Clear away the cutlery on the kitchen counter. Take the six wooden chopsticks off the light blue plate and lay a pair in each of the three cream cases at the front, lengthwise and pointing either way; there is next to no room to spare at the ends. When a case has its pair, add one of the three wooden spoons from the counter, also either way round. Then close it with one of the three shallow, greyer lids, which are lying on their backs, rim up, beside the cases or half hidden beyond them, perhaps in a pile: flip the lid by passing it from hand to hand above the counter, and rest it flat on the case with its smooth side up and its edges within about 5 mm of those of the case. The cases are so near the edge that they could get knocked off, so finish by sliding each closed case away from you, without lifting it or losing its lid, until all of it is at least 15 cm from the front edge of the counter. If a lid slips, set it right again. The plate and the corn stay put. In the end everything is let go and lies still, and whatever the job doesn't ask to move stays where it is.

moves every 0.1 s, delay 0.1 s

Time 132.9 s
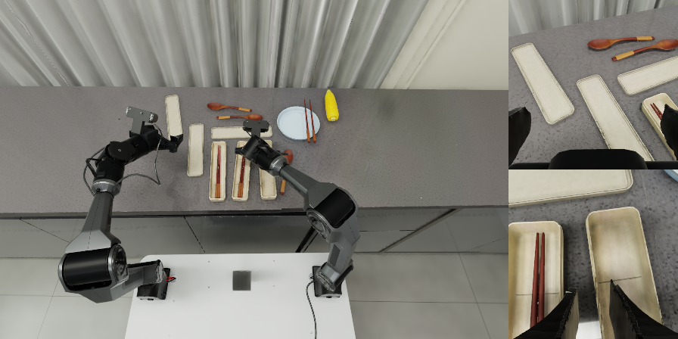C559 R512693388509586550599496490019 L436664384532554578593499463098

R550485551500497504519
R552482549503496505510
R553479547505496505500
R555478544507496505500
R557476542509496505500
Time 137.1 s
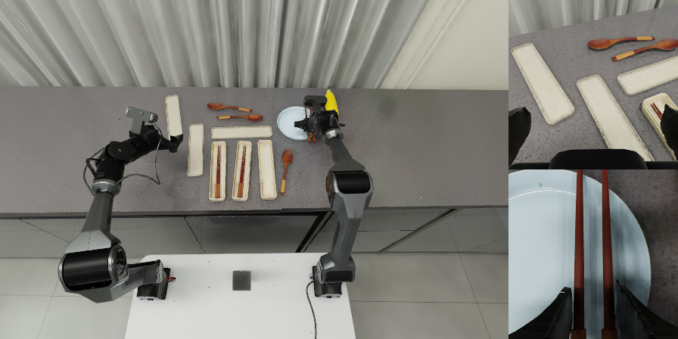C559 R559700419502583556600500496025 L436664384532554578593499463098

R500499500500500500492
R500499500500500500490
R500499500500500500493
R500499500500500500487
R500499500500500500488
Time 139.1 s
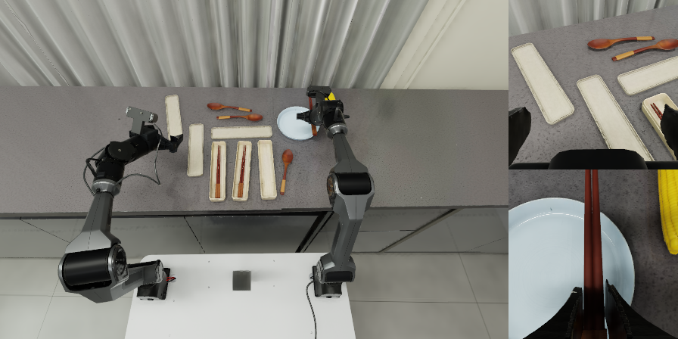C559 R559690419502583556600501496012 L436664384532554578593499463098

hold
R486500493499500500490
R473500485498500501490
R455502471496499502490
R443506461494499501490
R441508452494499500490
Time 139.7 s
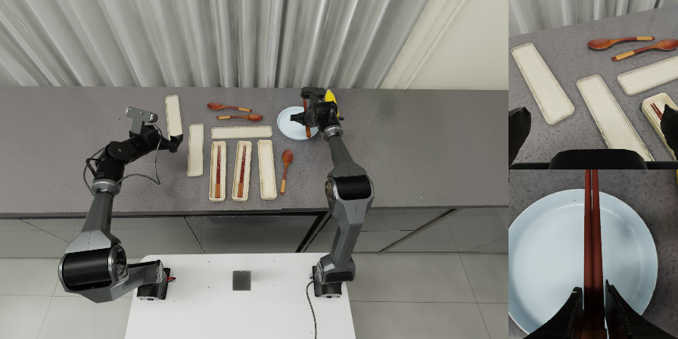C559 R548688413499584555600503497012 L436664384532554578593499463098

R443509448494499499490
R449510443495499499490
R454512441495499498490
R460514437495499497490
R465516435496499496490
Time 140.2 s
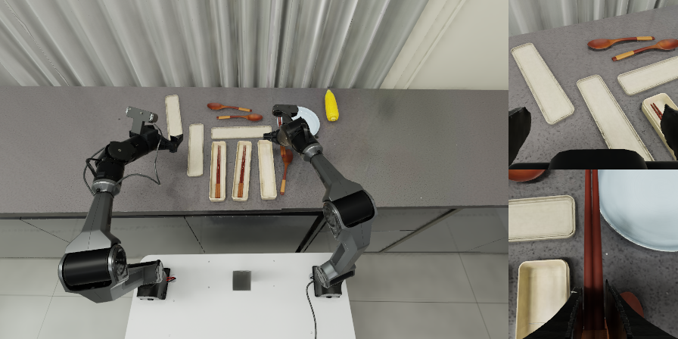C559 R526687392496586551600504500012 L436664384532554578593499463098

R472518433497499496490
R478520433498499495490
R488526451498500494490
R496532469498500494490
R502529487498500493490
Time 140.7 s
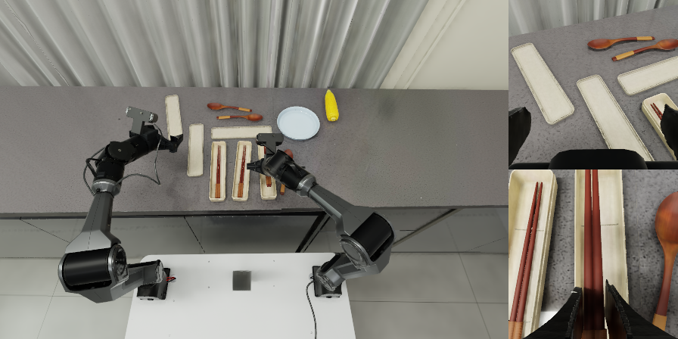C559 R514690365495586551600505501012 L436664384532554578593499463098

R503522496499500494490
R503516501499499494490
R504514502499499494490
R504515501499499493490
R505515501499499493490
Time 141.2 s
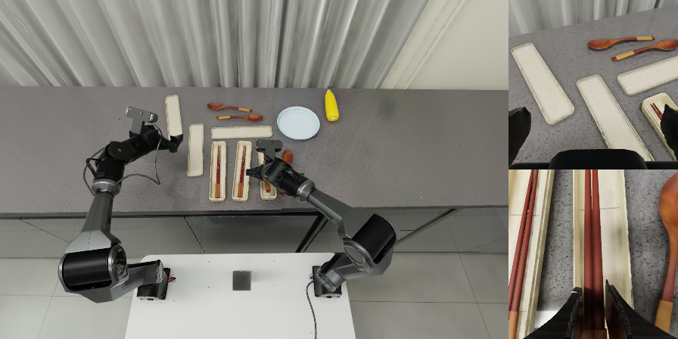C559 R514692364495586551600505501012 L436664384532554578593499463098

R504513501498499494490
R502511500498500496490
R501507500
R501503500
hold
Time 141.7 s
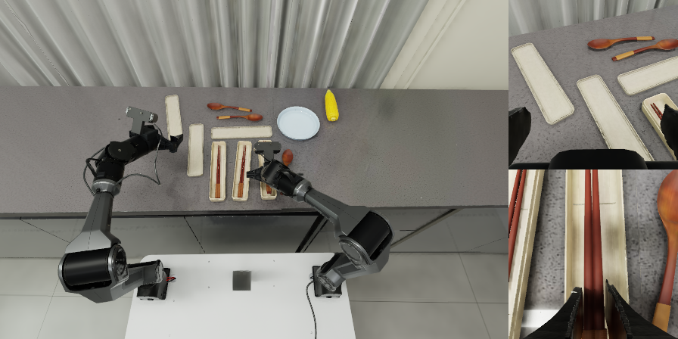C559 R515695364499586550600500502012 L436664384532554578593499463098

hold
hold
R501508500
R501515500501500500490
R501514503
R499509507
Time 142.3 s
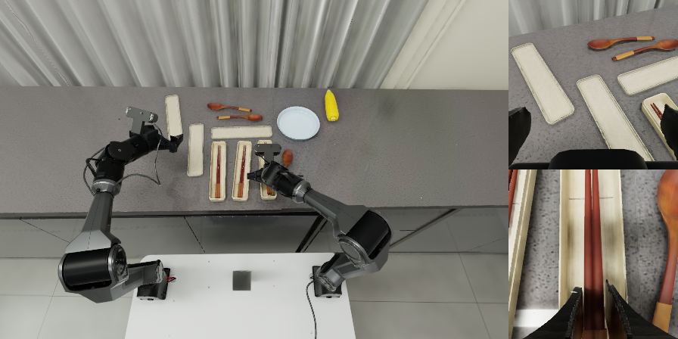C559 R516699364500587550600499502012 L436664384532554578593499463098

R498504506502500501490
R499504504
R500505502503501501490
R500507501504500501490
R499505501503500501490
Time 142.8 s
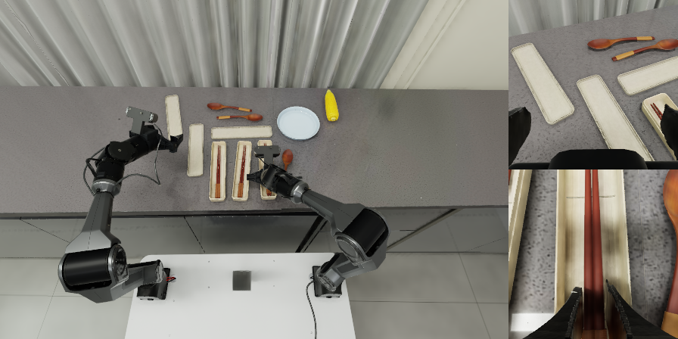C559 R516701365500585552600499501012 L436664384532554578593499463098

R499502501
hold
hold
hold
R499499500501500500514
R499499500501500500507
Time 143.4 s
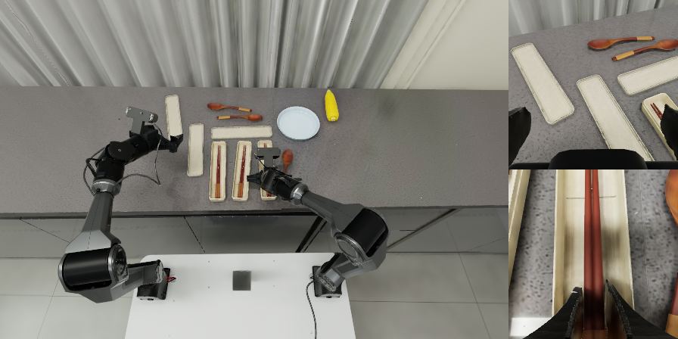C559 R515702365499584554600500501014 L436664384532554578593499463098

hold
hold
hold
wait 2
R501485500
R501471500
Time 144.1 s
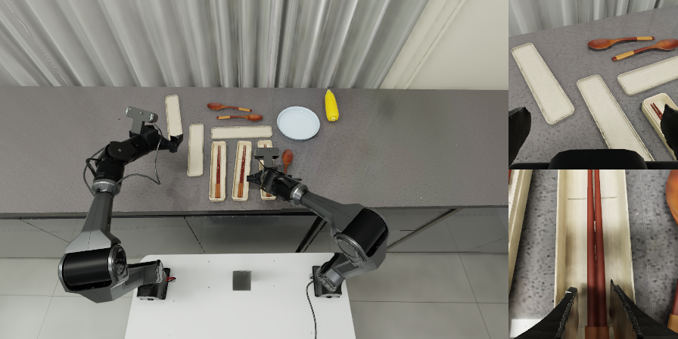C559 R515702365500584554600500501019 L436664384532554578593499463098

R516466507502506500500
R532468515503512501500
R545476519504517501509
R550481520504519500509
R537492514503515500505
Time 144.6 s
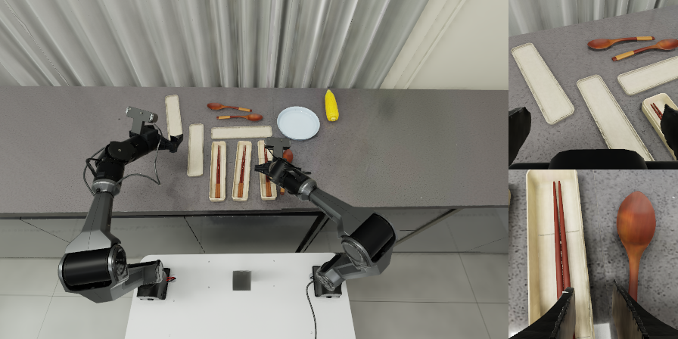C559 R527692370508582556599500487027 L436664384532554578593499463098

R524500510503510500500
R512502506502505500500
R506502503
R503500502
R503499502
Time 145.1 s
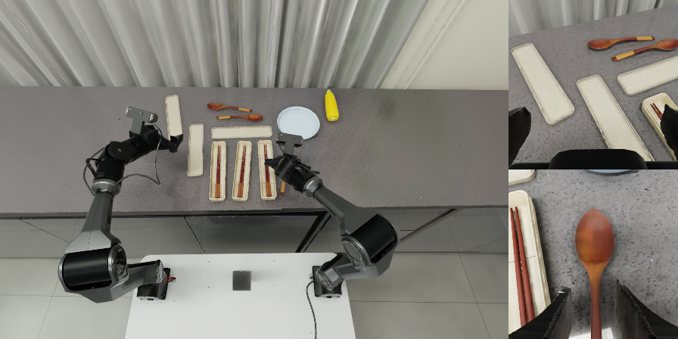C559 R532692372512581557598500479027 L436664384532554578593499463098

R503499502
R503499502
R502499501
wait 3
R499510501
R499521501
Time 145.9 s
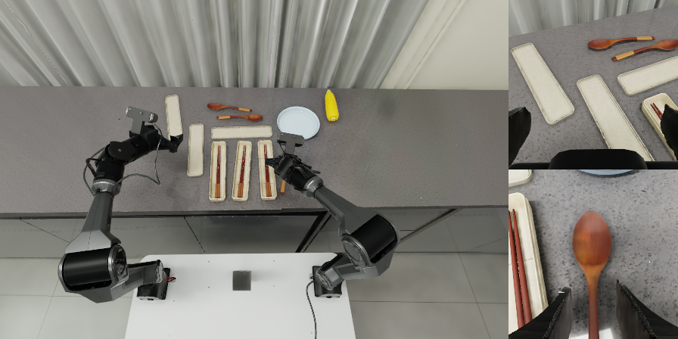C559 R533693373513581558598500479027 L436664384532554578593499463098

R499526501
R499526501
R499522500
R499519500
R500513500
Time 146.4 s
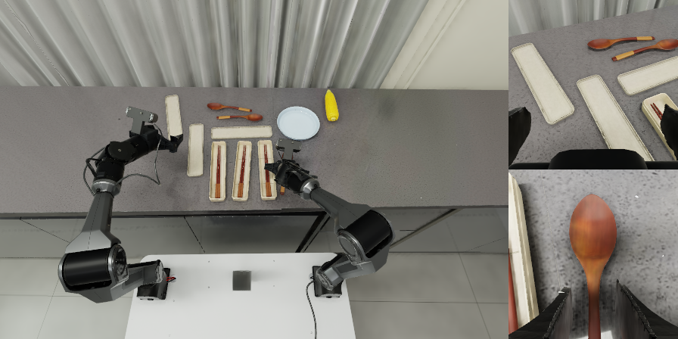C559 R532701373512580558598500479027 L436664384532554578593499463098

R500508499
R501504499499500500495
R501503498499500500495
R501503498
R501503498
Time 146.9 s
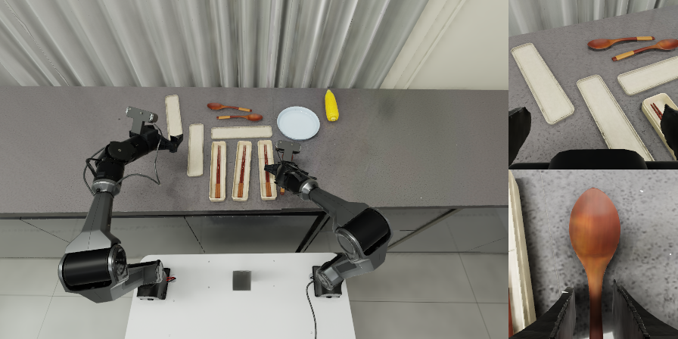C559 R532703373512580559598501479023 L436664384532554578593499463098

R501502498
R501502498
R501501499499501500493
R501501499499501500493
hold
hold
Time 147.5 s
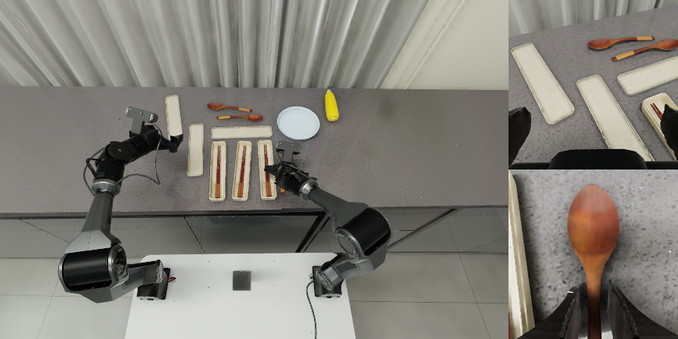C559 R532703373512581558598501479016 L436664384532554578593499463098

hold
hold
R500499500500500500493
R500499501500500500493
hold
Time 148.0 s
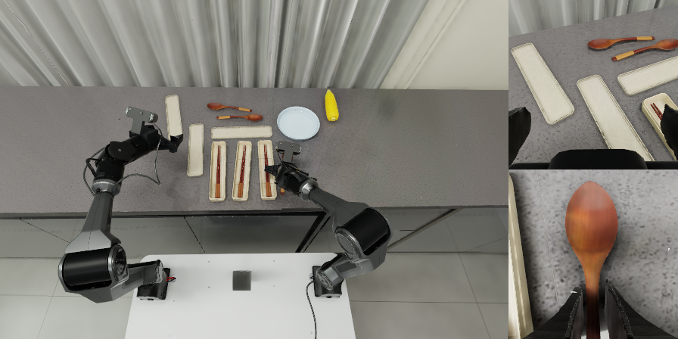C559 R532704373512581557598500479010 L436664384532554578593499463098

hold
hold
hold
R499499500501500500490
R499499500501500500490
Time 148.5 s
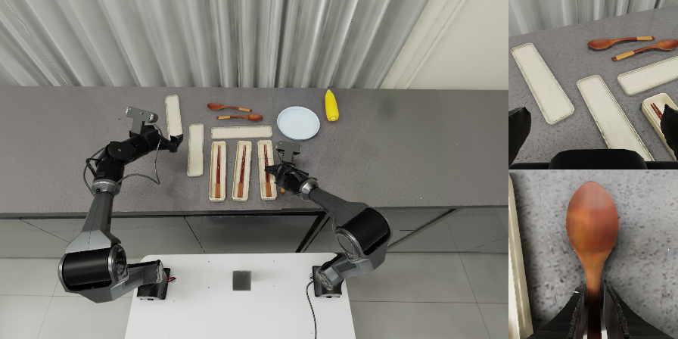C559 R533704373512581557598500479010 L436664384532554578593499463098

R499499500501500500492
R499499500500499500492
R499499500500499500492
R500488500
R500476500
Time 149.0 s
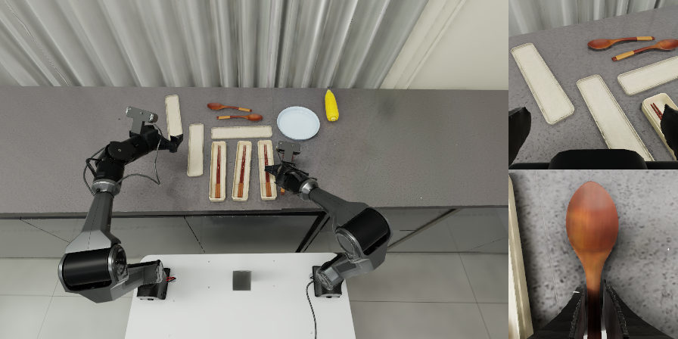C559 R533703373512581557598500479010 L436664384532554578593499463098

R500469500
R500466499
R500477498501499500494
R500487498
R499495499
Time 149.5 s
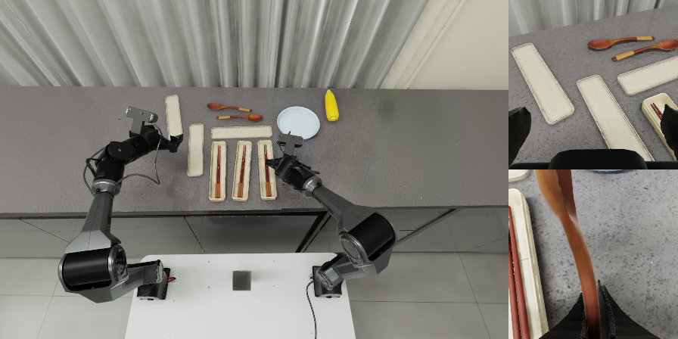C559 R533694373513581557598499479001 L436664384532554578593499463098

R498496500
R498496500
R498496500
R498497500
R498499500
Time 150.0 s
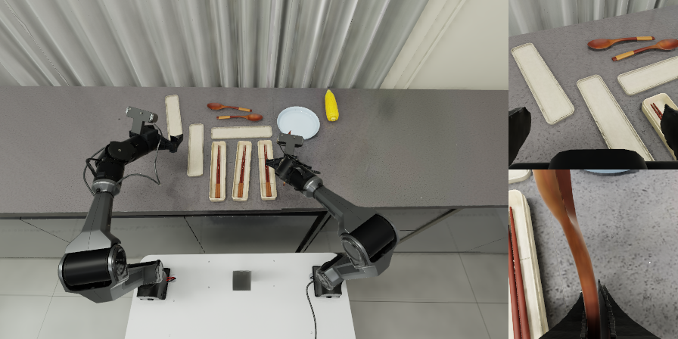C559 R533693373513581558598499480001 L436664384532554578593499463098

hold
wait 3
R505501500497496496500
R510503499493492491500
R517504498489487484500
R522507496487485480500
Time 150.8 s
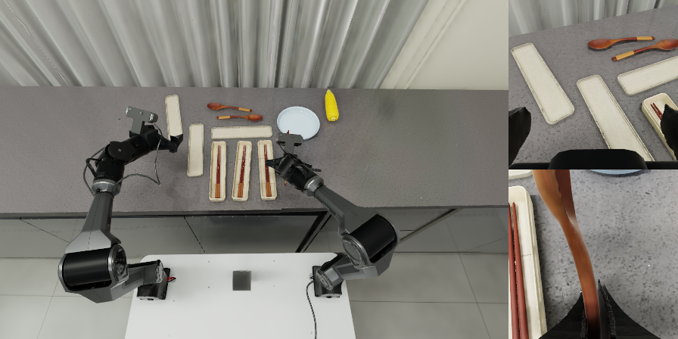C559 R534693373513582555599492488001 L436664384532554578593499463098

R525510496485483478500
R525512495484483477500
R525512495484482477500
R526511495483483477500
R527511495483483477500
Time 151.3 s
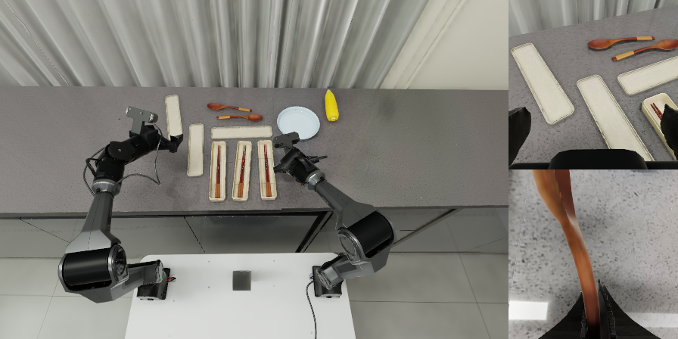C559 R542695371524586545592465517001 L436664384532554578593499463098

R527510494483483477500
R528510494484483476500
R529509494484483475500
R528511495485485477500
R527514494486486478500
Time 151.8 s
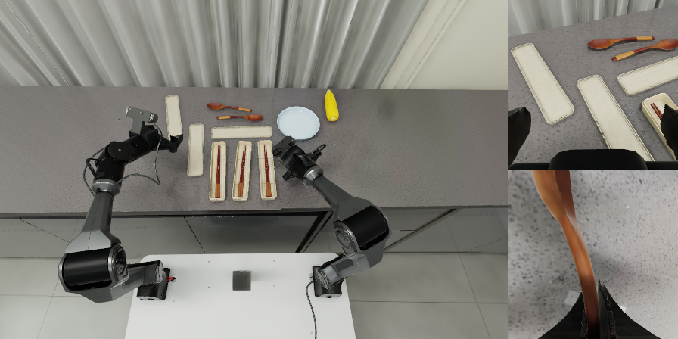C559 R549697371537585538571448547001 L436664384532554578593499463098

R521517494489492484500
R517521493492497489500
R513517493495501493500
R511512494496502495500
R510508495497502496500
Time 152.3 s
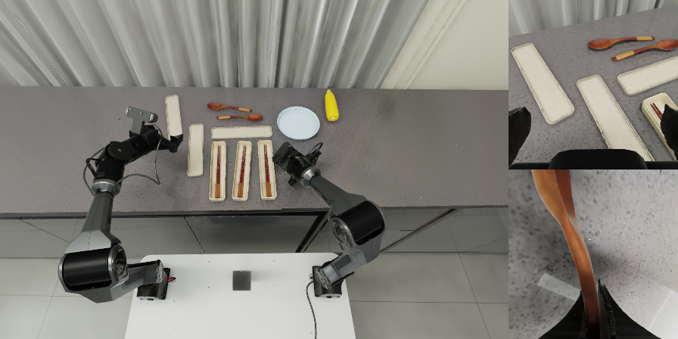C559 R552701370543583536561444556001 L436664384532554578593499463098

R510507495497502496500
R510507495497502496500
R510506494497502496500
R508505495497502497500
R506503497498502498500
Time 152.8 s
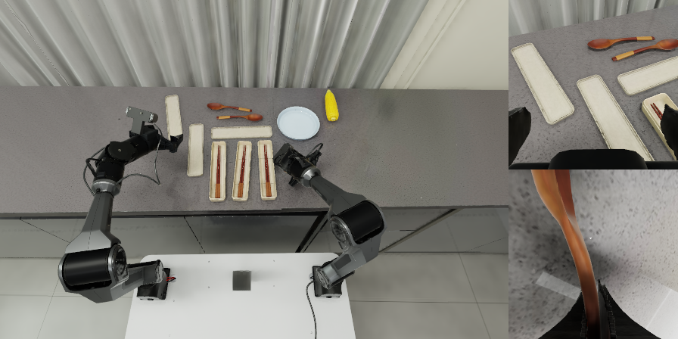C559 R554702370544583535561444557002 L436664384532554578593499463098

R504502497
R503501497
R502500498
hold
hold
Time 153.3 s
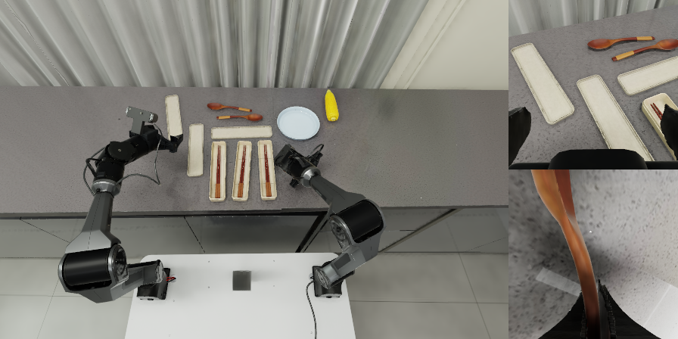C559 R555703369545583533561444556002 L436664384532554578593499463098

hold
hold
R500500500500500500516
R500500500500500500516
R500500500500500500510
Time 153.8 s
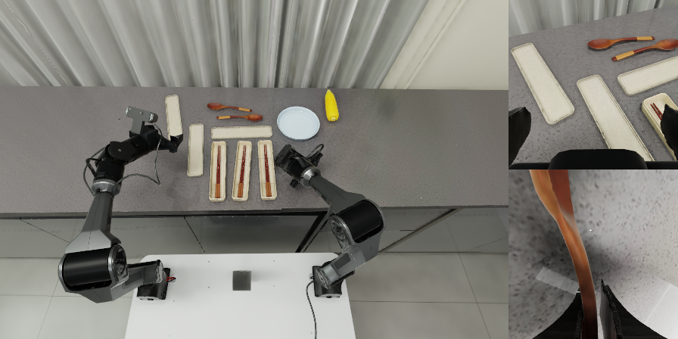C559 R555703369546583533561444556016 L436664384532554578593499463098

hold
hold
hold
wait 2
R497495498500499500500
R494489495
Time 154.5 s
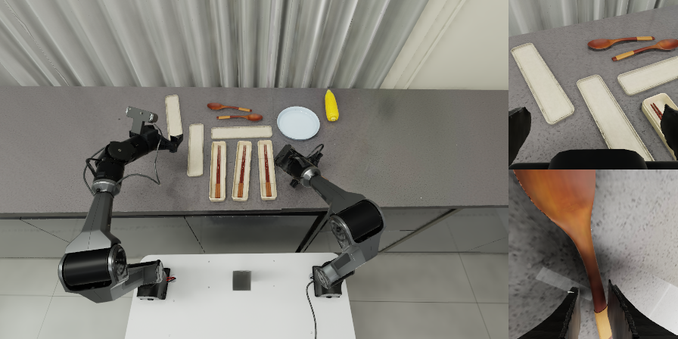C559 R555703369546583533561444556016 L436664384532554578593499463098

R490484493501498501500
R488478492502497502500
R488481498503496511500
R490486504503494519500
R491490509504493526500
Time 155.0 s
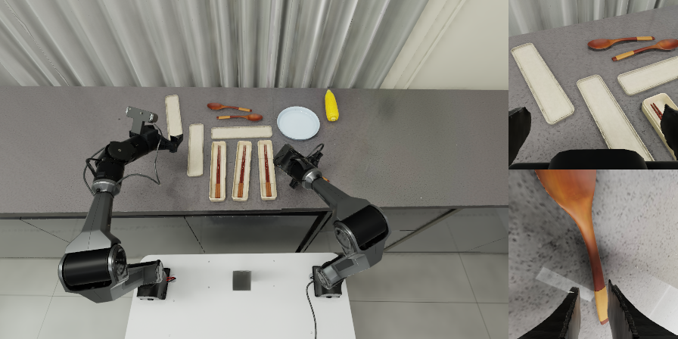C559 R554698366541585533563448557016 L436664384532554578593499463098

R489491514506491529500
R487491515507490531506
R486491516507490531506
R485490516508491531506
R485489517509491532500
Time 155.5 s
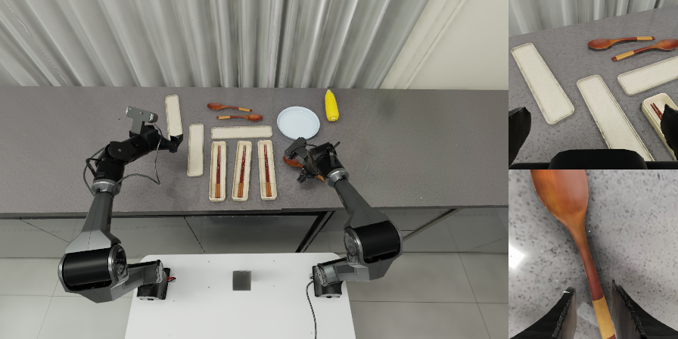C559 R553697369504593536573473563023 L436664384532554578593499463098

R485487518510492533500
R485485520510493533500
R485485520510495529500
R486487518508496526500
R487488515507499519500
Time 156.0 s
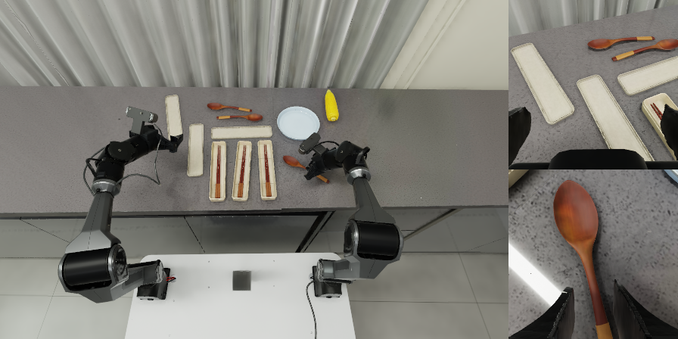C559 R551695372468587538571495570024 L436664384532554578593499463098

R489488513506501513500
R490489512506502509500
R491490511505503508500
R491490511505503508500
R491490511504503508500
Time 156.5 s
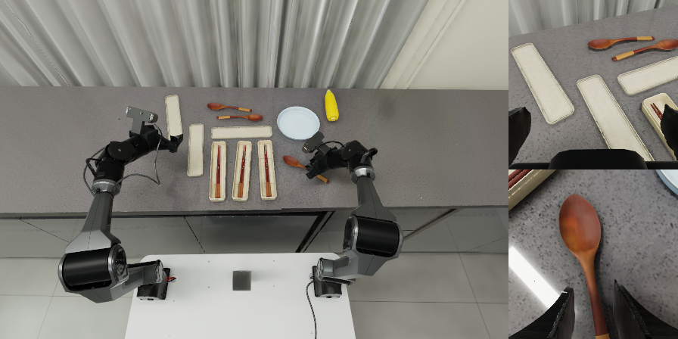C559 R551694373463584539570498571024 L436664384532554578593499463098

R492491510504503507500
R494493509503503505500
R496494507503502503500
R498495504
R498496503
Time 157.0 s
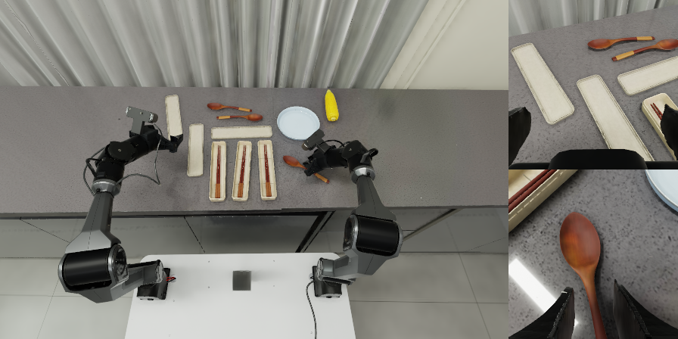C559 R549693375459581542572500569024 L436664384532554578593499463098

R499498501
hold
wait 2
R499495499500492500500
R499490498501484499500
R499497496500481500500
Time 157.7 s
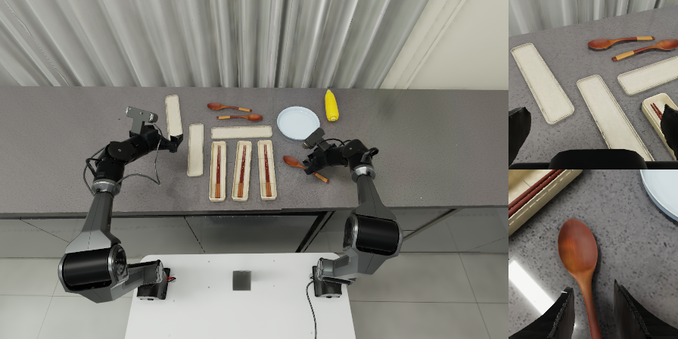C559 R549691376458580542570498572024 L436664384532554578593499463098

R499506493498481500500
R499508493498488501500
R499505494498494501500
R499501495498497502500
R498500495498499502500
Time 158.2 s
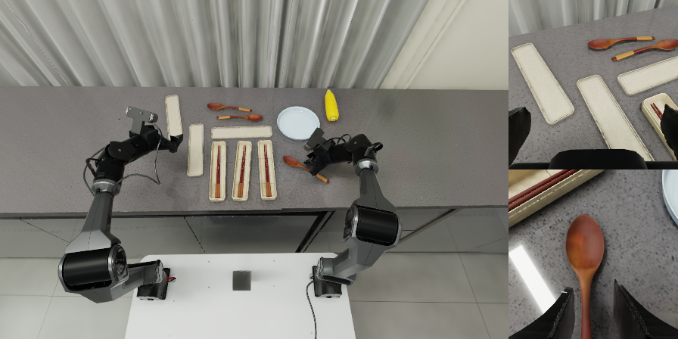C559 R549692376453581535556497583024 L436664384532554578593499463098

R498500495498499502500
R498500495
R499500496
R499501497
R499501498
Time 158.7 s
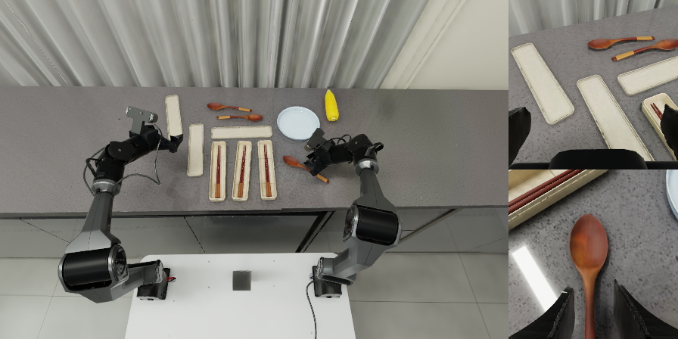C559 R549692375451580534556499583024 L436664384532554578593499463098

hold
hold
R499512498499499500500
R498522497
R499527498498499499500
R500527500
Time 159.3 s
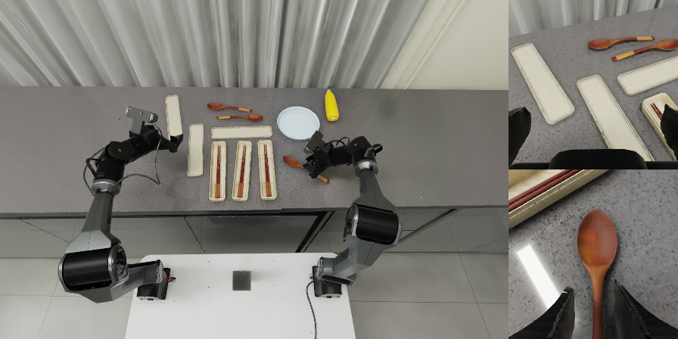C559 R548696373450581532554501584024 L436664384532554578593499463098

R500523502
R499520501
R499514500
R499508500
R499505500
